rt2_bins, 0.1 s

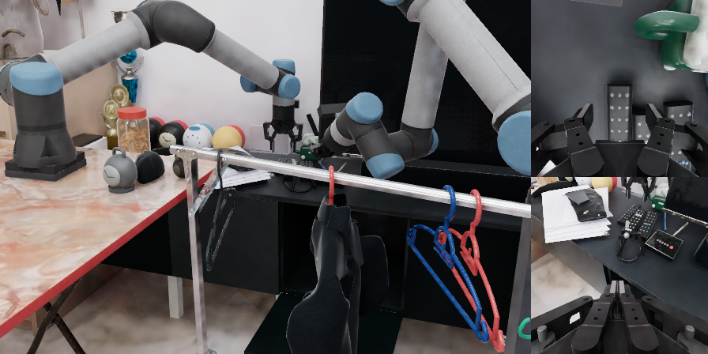R 288 -48 739, 64 45 -62, 57 -82 0, 1. L 726 172 624, 0 0 -100, 11 -99 0, 59. Camera -1286 -336 1213, 91 26 -32, 27 -96 0

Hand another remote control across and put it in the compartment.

0 128 128 128 128 128 128 254 128 128 123 128 128 128 78
